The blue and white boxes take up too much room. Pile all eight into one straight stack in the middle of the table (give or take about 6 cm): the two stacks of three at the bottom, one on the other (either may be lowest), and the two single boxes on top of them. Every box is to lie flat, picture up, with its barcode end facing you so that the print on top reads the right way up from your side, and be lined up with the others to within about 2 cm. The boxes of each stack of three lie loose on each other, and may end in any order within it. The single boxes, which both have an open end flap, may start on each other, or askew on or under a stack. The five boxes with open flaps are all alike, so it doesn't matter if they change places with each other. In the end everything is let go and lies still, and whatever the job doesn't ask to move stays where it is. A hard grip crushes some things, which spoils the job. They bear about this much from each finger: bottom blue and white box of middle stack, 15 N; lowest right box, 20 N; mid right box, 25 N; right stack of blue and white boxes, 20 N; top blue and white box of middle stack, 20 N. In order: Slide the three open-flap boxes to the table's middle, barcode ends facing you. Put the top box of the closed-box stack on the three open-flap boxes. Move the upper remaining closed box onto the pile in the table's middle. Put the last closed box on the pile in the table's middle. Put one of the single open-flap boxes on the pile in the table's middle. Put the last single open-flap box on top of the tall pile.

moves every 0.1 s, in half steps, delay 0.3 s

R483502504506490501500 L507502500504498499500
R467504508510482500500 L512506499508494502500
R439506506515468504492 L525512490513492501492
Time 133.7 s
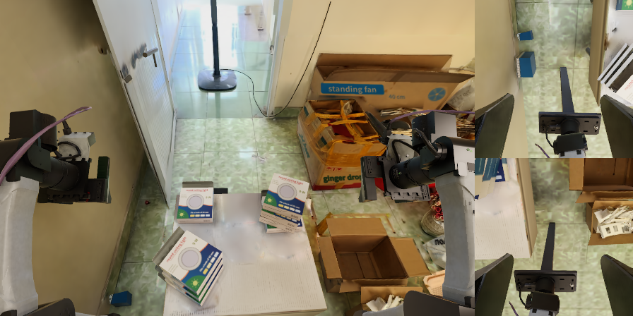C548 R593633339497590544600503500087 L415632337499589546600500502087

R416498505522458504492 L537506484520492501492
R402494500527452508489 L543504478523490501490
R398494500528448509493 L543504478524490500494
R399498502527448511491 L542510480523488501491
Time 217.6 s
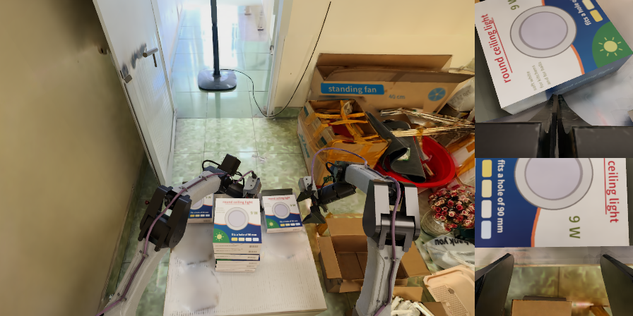C548 R562702369420560494494502600086 L530702369589532466465500406000

R474490498500498510500 L518490497504502495500
R465484495499498513500 L524486496507504493500
R459478494499498516500 L533482494510508490500
R467464491497500514500 L531466493509508489500
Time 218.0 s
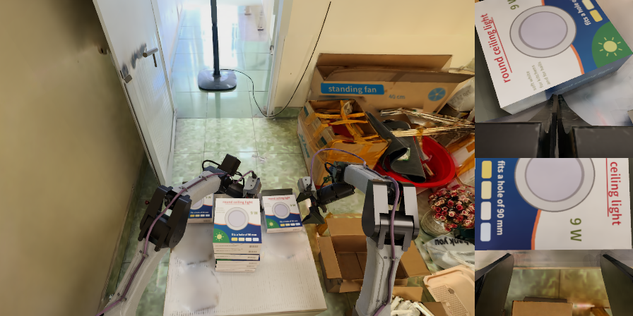C548 R561703368420559494494502600086 L530702369589532466465499406000

R463446489497498517500 L532450490509508489500
R464428491499498516500 L533420487513508486500
R464410493499498516500 L531390486514508485500
R464402498501498516500 L532382490516508484500
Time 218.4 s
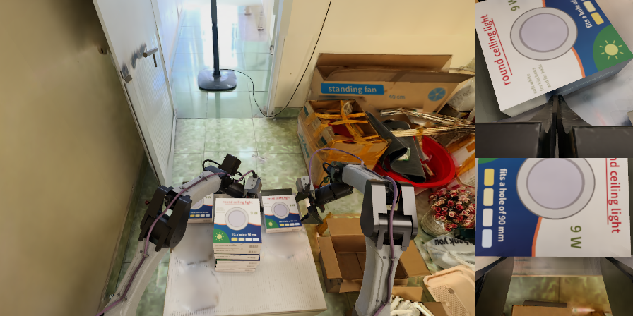C548 R559702368419558493493502600086 L530702369588533466465498406000

R464400501506498515500 L533376492519508482500
R466412500506498515500 L533384492519508482500
R466422497506498515500 L534396489519510482500
R466430497506498515500 L534406489516510481500
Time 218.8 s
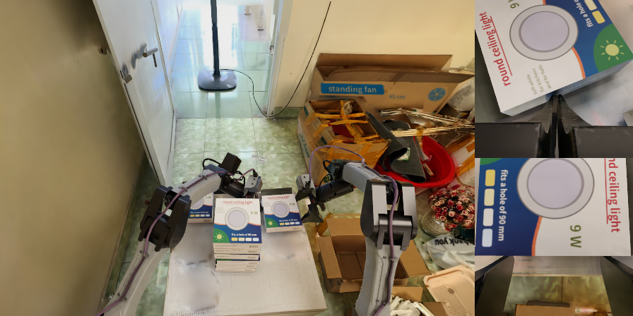C548 R559699368419558492493504600086 L530700369588533466466496406000

R466434497506498515500 L534410489518510480500
R464434498506498515500 L534414489518510480500
R466434497506498515500 L534414489518510480500
R466434497506498515500 L534414489518510480500
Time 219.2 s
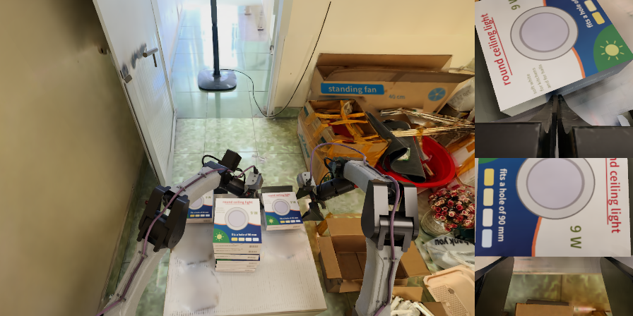C548 R559697368419558492493504600086 L530697369588534467466496406000

R466434497506498515500 L534414489518510480500
R466434497506498515500 L534414489518510480500
R464434498506498515500 L534414489518510480500
R466438497505498514500 L532420490518510480500
R466446497503498515500 L531426488516510481500
R466450497503498515500 L533430487515510483500
R466450497503498515500 L533430487515510483500
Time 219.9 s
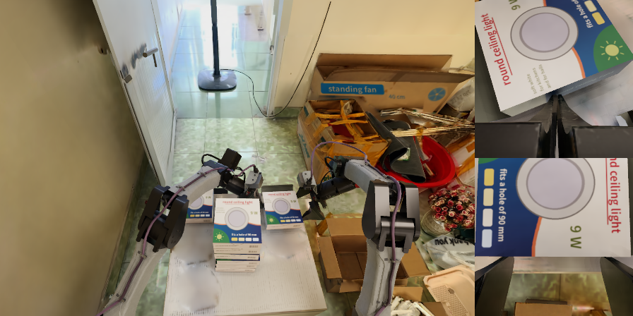C548 R559695369419558493493503600086 L530696369588534467466497406000

R479440498500500510500 L529420504517504483500
R493432497497504507500 L529410517517498483500
R493404500497506502500 L530380526517494483500
R494384502496510501500 L530356530517490483500
R490362507497512499500 L524334535517488483500
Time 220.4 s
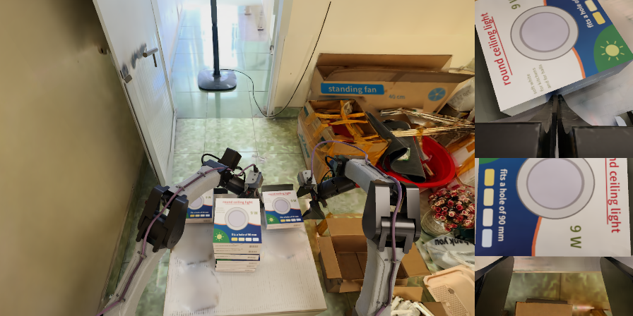C548 R559694369419558493494503600086 L530695369588534467466497406000

R488388501499508503500 L521358527517492483500
R484388501499510503500 L515356526516490484500
R474388501497512502500 L500362517508490487500
R466374507498514501500 L486354519505488489500
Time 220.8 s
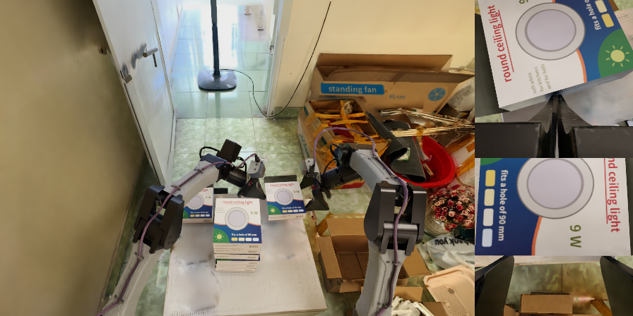C548 R560682371420560496498504600086 L531684373591533473473498404000

R451364507504514502500 L471342515506488488500
R442366501505514504500 L461340503506490488500
R434372490503514505500 L453350489505492489500
R430376487503514505500 L447356480504492492500
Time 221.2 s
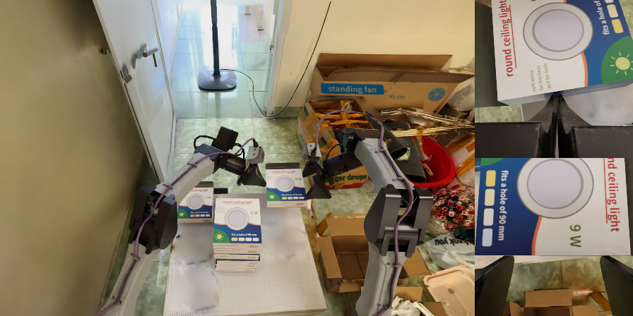C548 R559668374421561501505504600086 L530671378593531480479499402000

R428380480505512507500 L442364469505494494500
R425382476506510508500 L438370463505496494500
R430392469507506507500 L439388447503498498500
R433400463512504506500 L442404438503500501500
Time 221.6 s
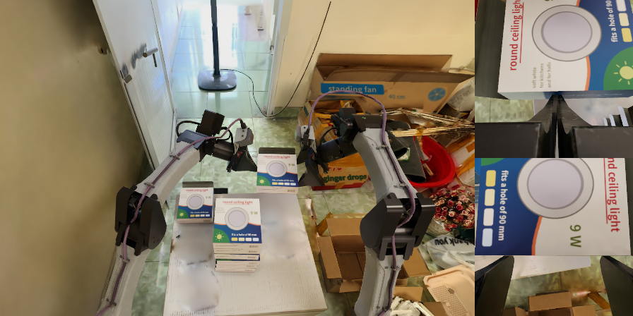C548 R549651375421561507511503599086 L521654380595529488487500401000

R452424470511502505500 L460430442
R454440469513498505500 L463446433504504502500
R450452467516494506500 L460458425503502505500
R458464478516494506500 L470470436
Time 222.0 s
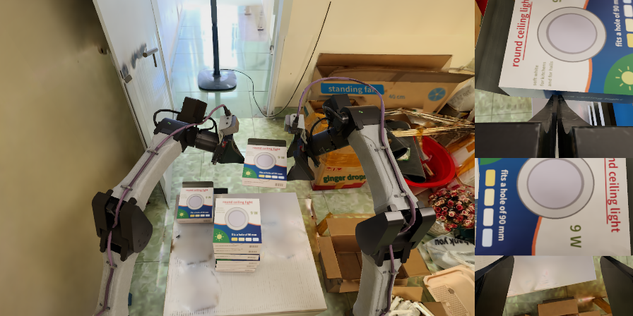C548 R539639370420560508513503599086 L511640376595531492492499400000

R458462475521494505500 L467470431505504504500
R456460472523494508500 L465476425508504504500
R461466479522494507500 L470486433503504505500
R458462475526494509500 L469484427503504505500
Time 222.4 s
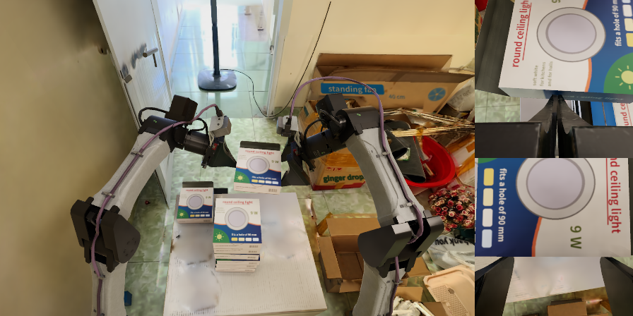C548 R533635362420560506511506599086 L505635368594534493493498400000

R456462472527494511500 L466486423505506504500
R461470479524496510500 L471494430502506503500
R460466477525496512500 L469492427503506505500
R457466474525496512500 L468494425503506505500
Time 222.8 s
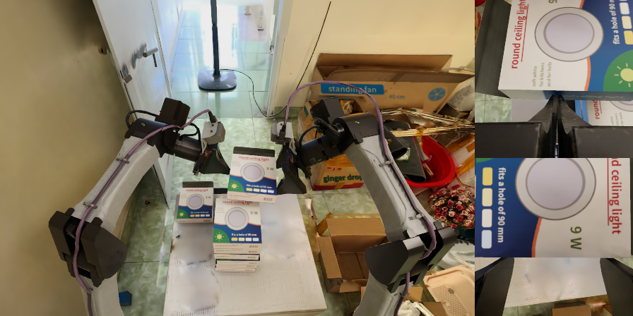C548 R529634354420560503508506599086 L500633359592537492492499400000

R461470479524496510500 L470498428503504505500
R460468481525496512500 L472498432505504504500
R464470486526496513500 L476498441506504501500
R466474490526496513500 L481502448504506502500
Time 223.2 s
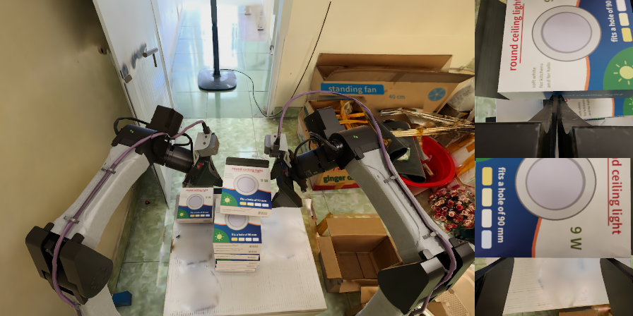C548 R524634344420560501505506600086 L495633348591541490491498400000

R469472497526498513500 L485504454503506501500
R474470508526498513500 L489504466
R477474513524498513500 L493508476504504499500
R481478518524498513500 L496508483506502498500
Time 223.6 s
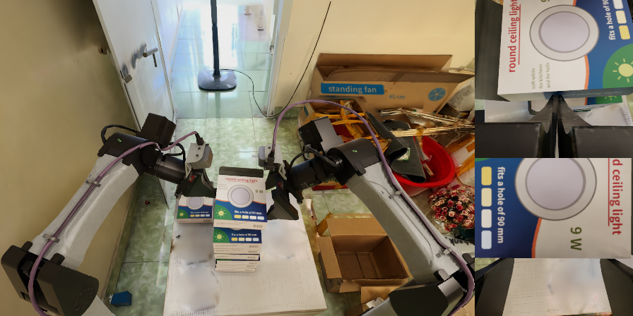C548 R521635337419559499503505600086 L492633340590543490490498401000

R481482518522498511500 L498510487505502497500
R484482519522498511500 L500508490508502494500
R486480519524498513500 L502506496511502495500
R485482517524498513500 L503504498513502494500
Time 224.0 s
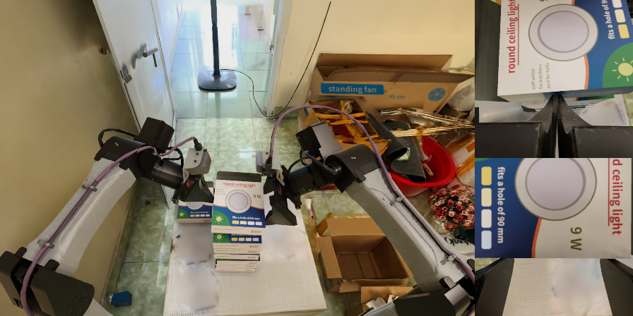C548 R519636334419559498502506600086 L491634338589544489489497401000

R486478519524498513500 L504500499513502494500
R486474519522498511500 L504496499513502494500
R486470519522498511500 L504492499513502494500
R486470519522500511500 L504492499511502495500
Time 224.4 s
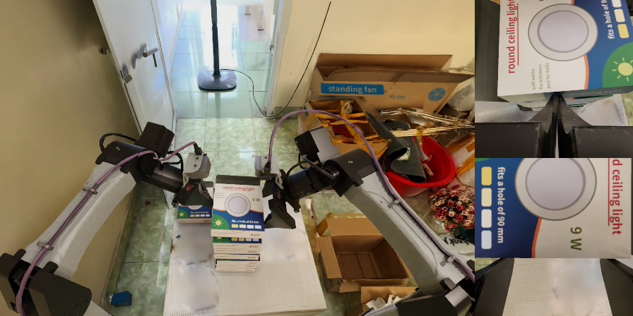C548 R519639334419559498501506600086 L490637337589545489489497401000

R486470519522500511500 L504492499511502495500
R486470519522498511500 L504492499511502495500
R488470521522498511500 L504492499511502495500
R488470521522498511500 L504492499511502495500
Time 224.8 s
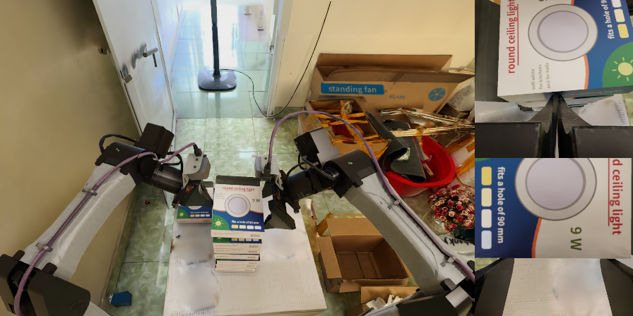C548 R519639334419559498501505600086 L490637337589544489489498401000

R488470521522498511500 L503492501511502495500
R488470521522498511500 L503492501508502494500
R488470521522498511500 L503496501507502495500
R488470521522498511500 L504498499
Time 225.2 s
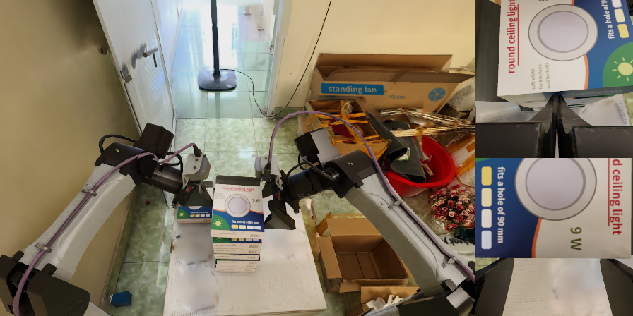C548 R519639334419559498501505600086 L490637337589544490489499401000

R488470521522498511500
R488472521520498511500
R486476519518498509500
R486482519515498507500
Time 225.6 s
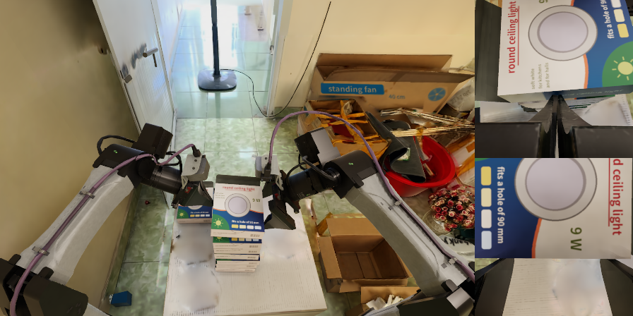C548 R519638334419559498501505600086 L490636337589544491489501401000

R486484519513498508500
R486486519513498508500 L504496499
R488486518513498508500 L503496498
R488486518513498508500 L503496498
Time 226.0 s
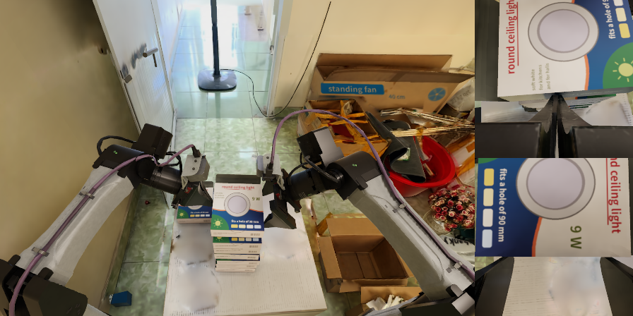C548 R519637334418558500502502600086 L490636337589544491489502401000

R487486516512498506500 L503496498
R487486516512498506500 L503496498
R488486518512498506500 L503496498
R485492520513498508500 L503504501
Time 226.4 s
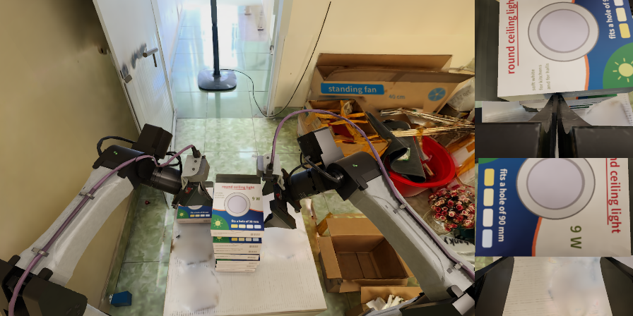C548 R519637334418558501502501600086 L490637337590544491489502401000

R484498523514498510500 L505512504502502496500
R485506525514498510500 L505520504
R485508525514498510500 L503522505
R485498525516498509500 L503512505
R485496525516498509500 L505508504505502497500
R485494525516498509500 L504506502505502497500
R484498523514496510500 L503510501
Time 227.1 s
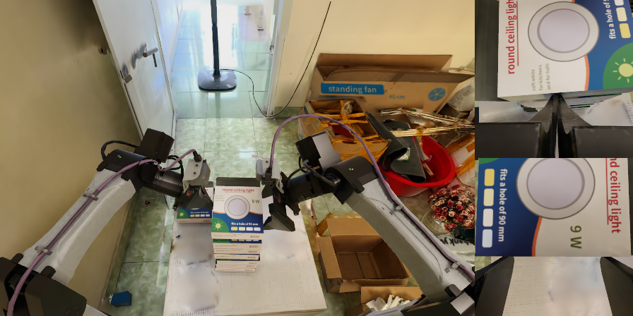C548 R519641334419558501502502600086 L490641337589544491489502401000

R484496523514496510500 L503506501
R485496520514496510500 L503506501
R486496519514498510500 L502506499501502497500
R486500519511498509500 L501510497
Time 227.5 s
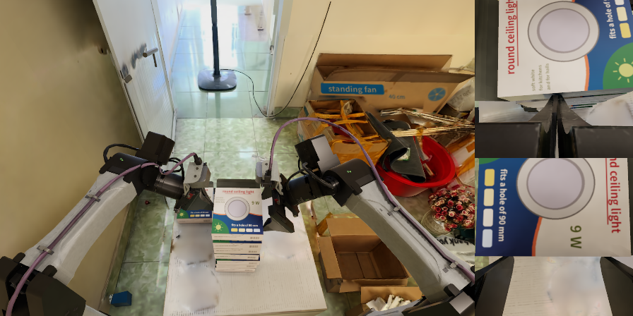C548 R519643334419558501502501600086 L490643337589544491489503401000

R486494519511498509500 L501504497
R485490517511496509500
R486486519511498509500 L501496497
R486486519511498509500 L502496496
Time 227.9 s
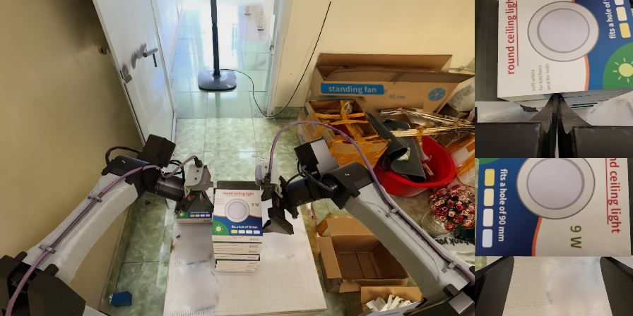C548 R519645334419558501502501600086 L490645337589544491489503401000

R487486516511498509500 L502496496
R488486518511498509500 L501496497
R486486519511498509500 L501496497
R486486519510498508500 L501498497
R488486518510498508500 L502496496
R488486518510498508500 L502498496
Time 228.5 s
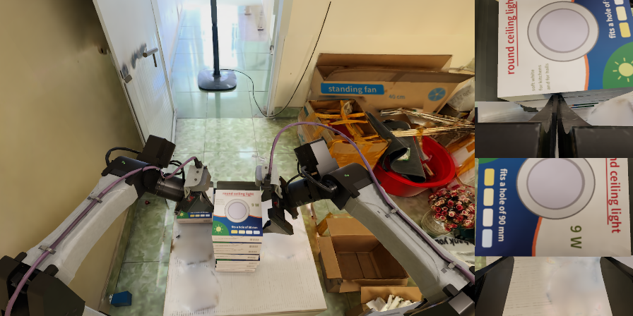C548 R519645334419558501502501600086 L490645337589544491489503401000

R486486519510496508500 L501498497
R488486518510498508500 L501496497
R486486519510498508500 L502496496
R485486517510498508500 L502496496
R488486518510498508500 L501496497
R488486518510498508500 L501496497
R485486517510496508500 L501498497
R485486517510498508500 L501496497
R488486518510498508500 L501496497
R486486519510498508500 L502496496
R486486519510498508500 L502496496
R488486518510498508500 L501496497
R488486518510498508500 L501496497
R486486519510498508500 L502496496
R486486519510498508500 L501498497
R488486518510498508500 L501498497
R488490518509498506500 L502500496494500499500
R490496517506498505500 L503502498494500502500
R494500512504498502500 L499504496492500503500
R497506507500498500500 L497506492492500506500
R508508502499498498500 L489508491490500507500
R517508496496496498500 L479512490488500511500
R532506504497492499500 L462514497490500510514
R546506514497490502500 L446512506490498510507
R553514551497488509487 L433532530491494511511
R548526583496486512487 L422554549489492515500
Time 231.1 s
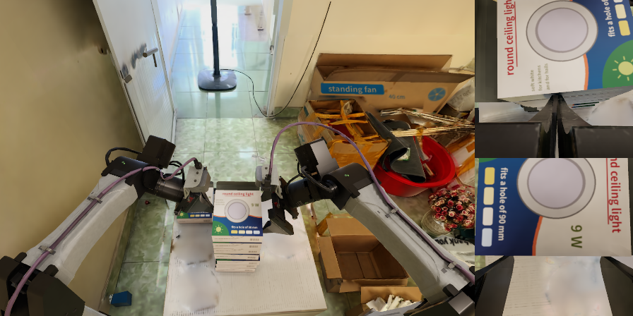C548 R519645334418558500500500600086 L490645337589544490487505401001

R532546602495482513482 L422570556487492516515
R517560602493480515489 L421574557485492517511
R496562596493480517483 L420574553486490519517
R483562592493482517489 L417572553486490519511
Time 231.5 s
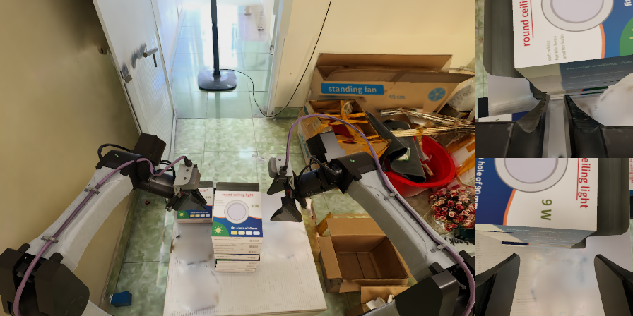C548 R526646343415552497495498600072 L483648343589545493488508401015

R464562586491486518483 L416574551486490519516
R454566581490488517489 L413578553485490520511
R440568571489492515483 L412580549483490521516
R427570567490494514489 L414580545483492521511
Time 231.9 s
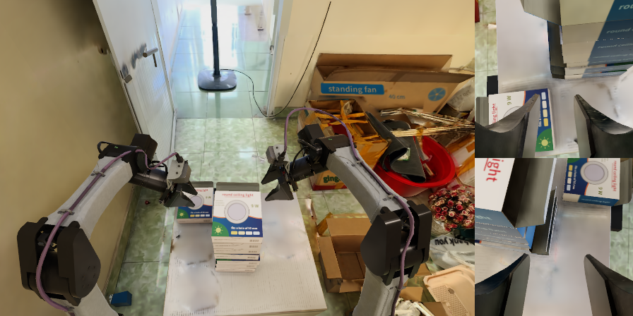C548 R523655361411544488485497599052 L474657354588547496491508401036

R417570555494498512485 L417578538480492521515
R414568552494502509490 L421576533479492519510
R420566546495506506486 L423574526479492519513
R424574541492508506491 L427572521478492518508
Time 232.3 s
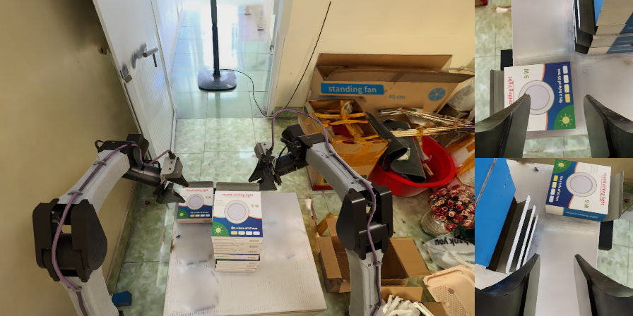C548 R513665371409536481479498598032 L465666365586551500495509401056

R431590533490510502487 L429576520478492518514
R434600528488510501491 L430580519480492516510
R448608524489510498487 L438586512479492515512
R463610521489510495493 L444588507480492514507
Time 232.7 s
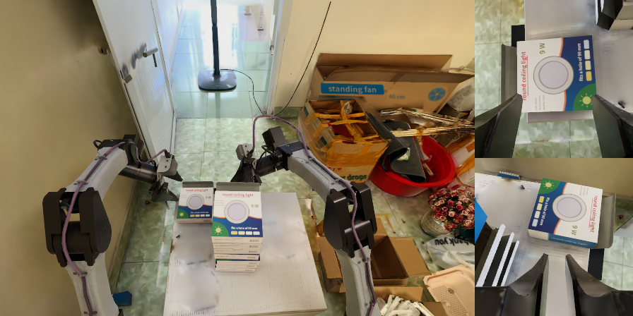C548 R498670375407531481478495597015 L458674373584554503497510401072

R486602519490510492500 L454578500482494513505
R503594518490510490500 L460568491482494513500
R512576521492510488500 L463558485479496512500
R514566520492510488500 L464552479478494510500
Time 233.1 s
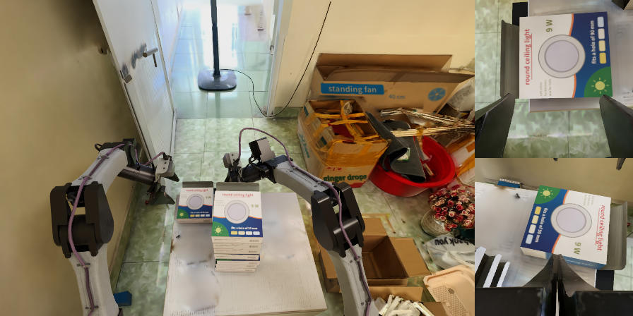C548 R488679374406528479477497597000 L454683377583555503499507400086

R514560520492510488500 L464548479478494510500
R514558520492510488500 L465546478478494510500
R514560517492510488500 L465544478478494510500
R514560517492510488500 L464544476476494512500
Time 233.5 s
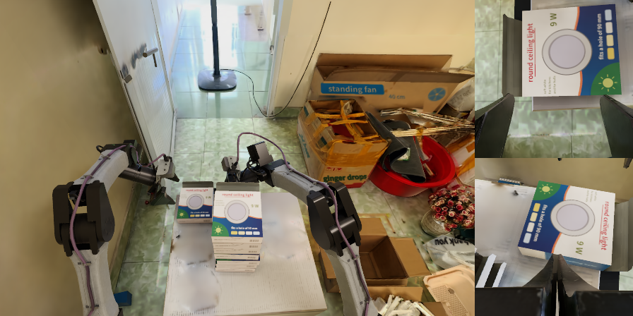C548 R487683374406527479477498597000 L453685378583556504499509400086

R514560517492510488500 L464544476476494512500
R514560517491510487500 L464544476476494512500
R516560516489510488500 L466544475475494510500
R516560516489510488500 L466544475475494510500
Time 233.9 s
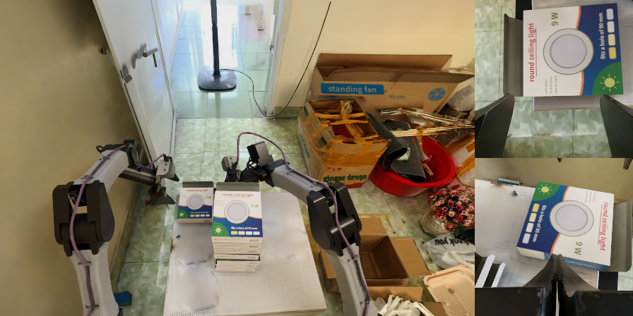C548 R487682374406527479477497597000 L453685378583556504499509400086

R516560516489510488500 L466544475475494510500
R514560517491510487500 L466544475475494510500
R514560517491510487500 L466544475475494510500
R515552514492508488500 L470538474477496509500
R514540513494508492500 L481522476482498505500
R514534513494506492500 L492506478488500504500
R514534513494506492500 L500498483491500501500
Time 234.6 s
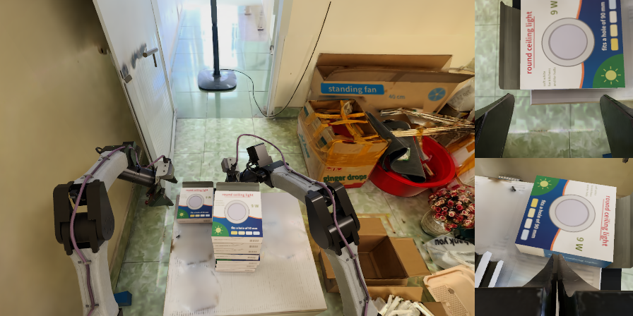C548 R487685374406529479478499598000 L450689378582558504500506400086

R514534513495506493500 L501498484491500501500
R514534513494506492500 L501496484491500501500
R514534513494506492500 L501496484491500501500
R514534513494506492500 L501496484493500500500
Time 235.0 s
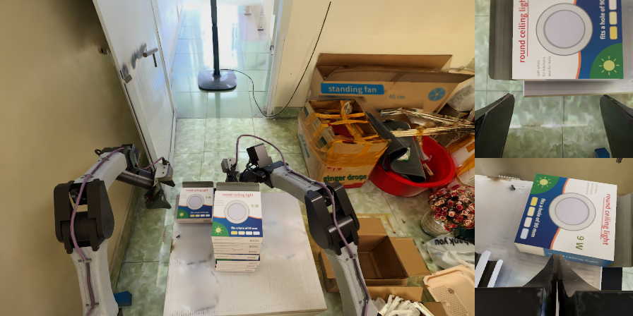C548 R487686374406529479478500598000 L449691377580559502501503400086

R514534513494506492500 L501496484493500500500
R514534513494506492500 L501496484492500498500
R510528510495506493500 L503496483492500498500
R507514507497504495500 L501496484493500500500
R505500507 L501496484492500498500
